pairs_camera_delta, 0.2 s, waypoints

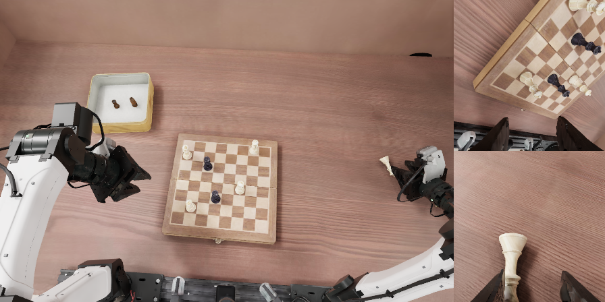R 474 45 837, -29 -47 84, 93 -34 13, 35. L -187 68 674, 47 29 83, 67 -73 -13, 36. Camera 809, 0 -43 -90

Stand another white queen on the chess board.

R: position x=-13 y=+8 z=+12 rotation rx=-2.8 ry=-2.1 rz=+1.5 grip=+1 | L: position x=+0 y=+0 z=+0 rotation rx=+0.0 ry=-0.1 rz=+0.1 grip=-1
